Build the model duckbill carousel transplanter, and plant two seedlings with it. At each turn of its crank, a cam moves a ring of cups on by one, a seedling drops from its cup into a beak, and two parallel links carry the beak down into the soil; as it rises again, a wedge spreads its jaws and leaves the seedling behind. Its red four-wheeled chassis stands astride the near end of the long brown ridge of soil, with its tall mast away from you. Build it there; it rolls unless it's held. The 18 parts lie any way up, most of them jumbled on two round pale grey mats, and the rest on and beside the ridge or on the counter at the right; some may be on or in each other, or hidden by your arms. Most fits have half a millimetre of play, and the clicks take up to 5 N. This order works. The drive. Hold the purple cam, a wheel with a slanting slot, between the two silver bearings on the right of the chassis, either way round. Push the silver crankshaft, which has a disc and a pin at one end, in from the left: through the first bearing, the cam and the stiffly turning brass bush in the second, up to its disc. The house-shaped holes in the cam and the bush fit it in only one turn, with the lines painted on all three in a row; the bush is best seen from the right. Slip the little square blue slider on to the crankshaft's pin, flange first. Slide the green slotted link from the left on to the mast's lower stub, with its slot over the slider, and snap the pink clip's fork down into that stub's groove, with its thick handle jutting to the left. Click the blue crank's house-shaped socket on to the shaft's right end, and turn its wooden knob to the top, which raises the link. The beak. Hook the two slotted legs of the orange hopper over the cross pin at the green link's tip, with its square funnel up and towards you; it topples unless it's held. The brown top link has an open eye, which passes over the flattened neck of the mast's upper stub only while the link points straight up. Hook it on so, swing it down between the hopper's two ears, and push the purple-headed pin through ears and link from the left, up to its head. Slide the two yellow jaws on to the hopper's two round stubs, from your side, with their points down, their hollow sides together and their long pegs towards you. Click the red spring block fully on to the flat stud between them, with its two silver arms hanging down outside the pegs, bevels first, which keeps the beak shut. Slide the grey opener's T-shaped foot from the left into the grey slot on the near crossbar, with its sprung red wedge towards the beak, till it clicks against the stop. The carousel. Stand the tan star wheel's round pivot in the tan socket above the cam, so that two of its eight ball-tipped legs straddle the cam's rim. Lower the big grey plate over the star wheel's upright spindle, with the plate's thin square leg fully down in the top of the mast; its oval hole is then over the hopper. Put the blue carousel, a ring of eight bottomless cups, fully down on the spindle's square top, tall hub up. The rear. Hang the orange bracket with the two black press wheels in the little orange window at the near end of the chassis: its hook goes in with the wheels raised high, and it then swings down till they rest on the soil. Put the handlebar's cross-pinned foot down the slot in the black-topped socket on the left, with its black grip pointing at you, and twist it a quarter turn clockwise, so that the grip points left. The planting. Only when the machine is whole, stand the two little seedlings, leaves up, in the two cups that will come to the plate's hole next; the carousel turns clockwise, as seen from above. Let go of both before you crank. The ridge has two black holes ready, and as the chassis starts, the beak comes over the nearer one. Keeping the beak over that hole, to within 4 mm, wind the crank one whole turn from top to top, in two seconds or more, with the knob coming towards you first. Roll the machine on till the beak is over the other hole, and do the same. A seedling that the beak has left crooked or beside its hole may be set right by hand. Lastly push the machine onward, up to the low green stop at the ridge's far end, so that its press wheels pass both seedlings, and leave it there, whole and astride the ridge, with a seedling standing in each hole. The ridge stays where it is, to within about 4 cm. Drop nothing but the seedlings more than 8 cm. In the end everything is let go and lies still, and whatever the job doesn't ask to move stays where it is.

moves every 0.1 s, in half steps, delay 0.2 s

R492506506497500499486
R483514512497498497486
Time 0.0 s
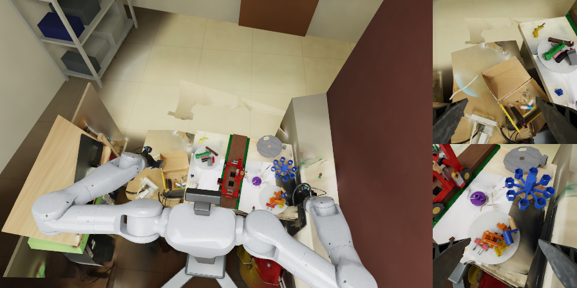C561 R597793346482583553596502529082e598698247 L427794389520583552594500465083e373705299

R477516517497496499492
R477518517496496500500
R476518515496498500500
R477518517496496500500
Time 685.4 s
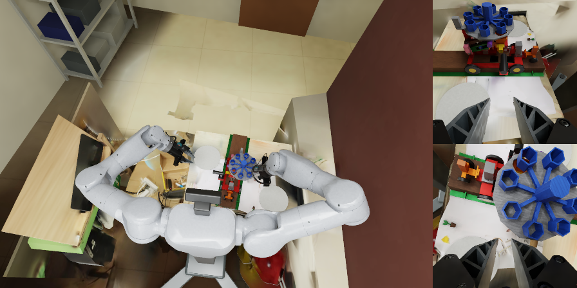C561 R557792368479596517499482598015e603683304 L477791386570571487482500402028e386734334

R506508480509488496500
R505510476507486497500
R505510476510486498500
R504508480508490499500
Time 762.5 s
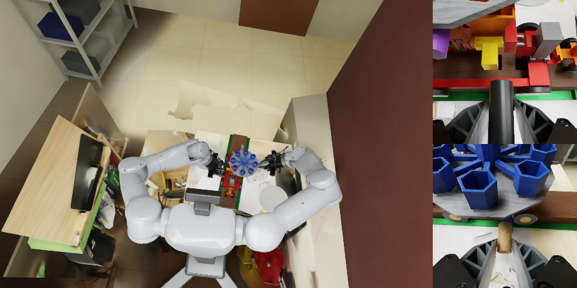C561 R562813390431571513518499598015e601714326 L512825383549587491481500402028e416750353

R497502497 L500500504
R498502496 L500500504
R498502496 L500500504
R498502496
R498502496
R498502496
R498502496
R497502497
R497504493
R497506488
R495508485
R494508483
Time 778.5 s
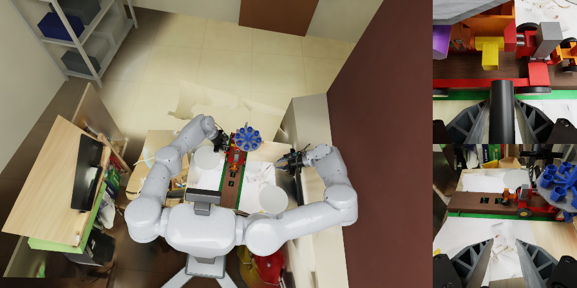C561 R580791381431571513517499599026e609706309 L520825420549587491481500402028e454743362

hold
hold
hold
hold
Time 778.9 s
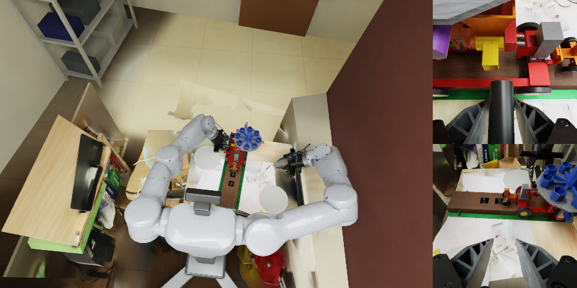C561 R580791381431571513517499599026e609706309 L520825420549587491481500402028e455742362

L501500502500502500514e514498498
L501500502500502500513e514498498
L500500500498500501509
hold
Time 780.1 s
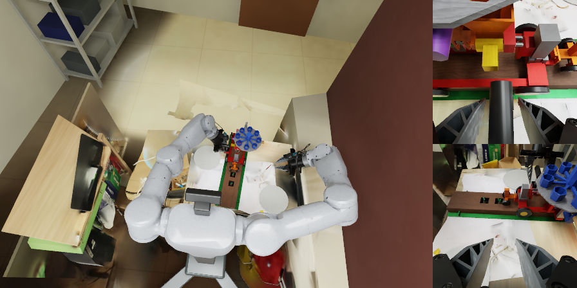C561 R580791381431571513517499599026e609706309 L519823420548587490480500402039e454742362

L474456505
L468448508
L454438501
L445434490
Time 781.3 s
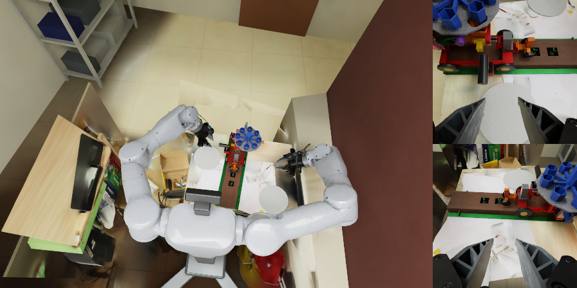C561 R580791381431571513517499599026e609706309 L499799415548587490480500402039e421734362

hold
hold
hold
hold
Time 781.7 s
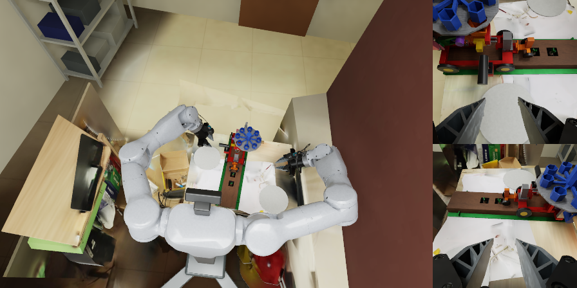C561 R580791381431571513517499599026e609706309 L499799415549587490480500402039e421734362

hold
hold
hold
hold
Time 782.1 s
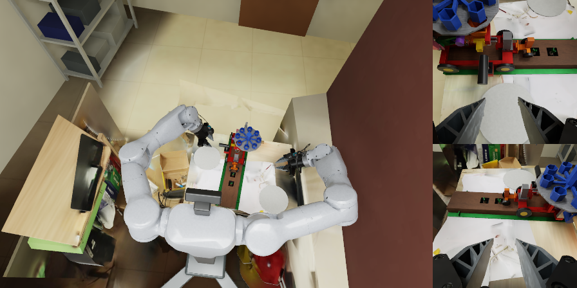C561 R580791381431571513517499599026e609706309 L499799415549587490480500402039e421734362

hold
hold
hold
hold
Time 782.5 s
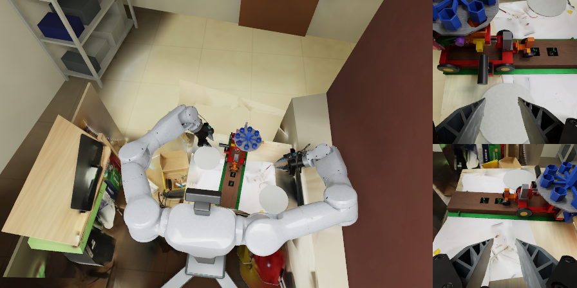C561 R580791381431571513517499599026e609706309 L499799415549587490480500402039e421734362

done
